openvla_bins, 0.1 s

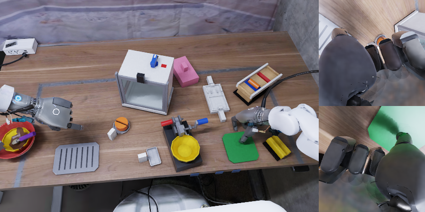R 315 114 953, 2 71 71, 8 70 -71, 47, tips -36 -129 250, -33 -187 251, -8 -135 152, 11 -139 143, 32 -146 135. L -322 73 852, -5 31 95, 99 -8 8, 57, tips -26 134 243, -25 200 243, 0 141 147, 18 145 139, 35 150 128. Camera 885, 0 -54 -84

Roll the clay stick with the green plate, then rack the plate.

129 132 125 128 128 128 133 128 128 128 128 128 128 128 128 128 128 128 128 128 128 128 128 128 128 128 128 128 160 128 128 128 128 128 128 128 128 128 128 128 128 128 128 128
